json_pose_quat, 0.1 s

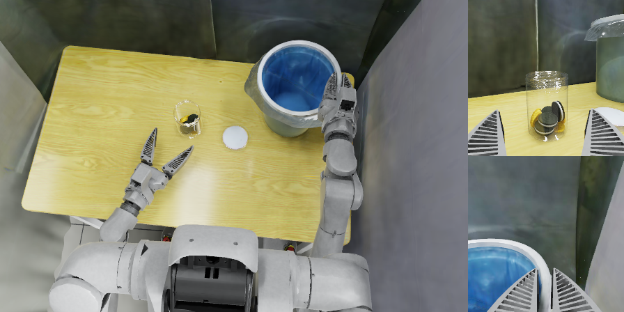R 570 -285 249, 92 -9 -37, -10 -100 0, 18. L 409 188 78, 92 -37 -13, -37 -93 0, 119. Camera -23 -31 1293, 31 2 -95, 8 -100 0
{"right": {"position": [0.570, -0.285, 0.249], "rotation": [0.028, 0.827, -0.041, 0.561], "gripper": 0.018}, "left": {"position": [0.409, 0.188, 0.078], "rotation": [0.123, 0.739, -0.143, 0.646], "gripper": 0.119}}

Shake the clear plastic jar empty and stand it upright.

{"right": {"rotation": [0.028, 0.827, -0.041, 0.560], "gripper": 0.013}, "left": {"position": [0.434, 0.175, 0.071], "rotation": [0.125, 0.730, -0.142, 0.656], "gripper": 0.120}}
